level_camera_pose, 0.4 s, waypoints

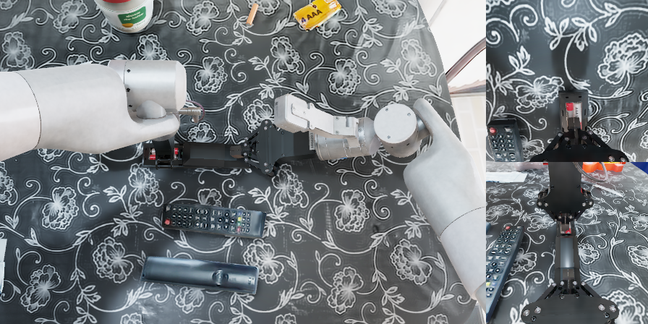R 19 851 279, -91 41 1, 0 -2 100, 0. L -94 853 277, 0 100 -1, -1 1 100, 0. Camera 878, 3 96 29, 100 -3 0
R505713320409541501500498600000 L477713319500600499499501600000

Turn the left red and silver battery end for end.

R506716319410544500500499600000 L477715319500600500500500600000
